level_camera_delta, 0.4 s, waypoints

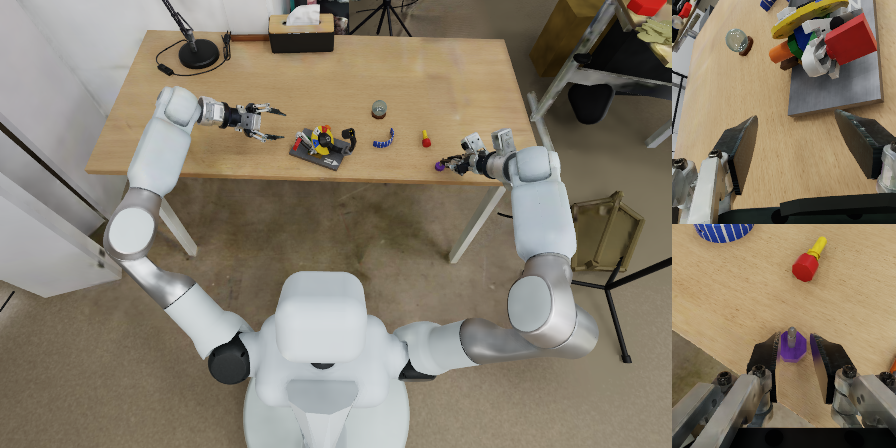R 333 832 664, -36 70 62, 87 1 50, 24. L -150 803 767, 82 50 28, -16 66 -74, 59. Camera 877, 1 88 48, 100 -1 0

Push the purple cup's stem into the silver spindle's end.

R492515509499503499501 L500500500500500500501
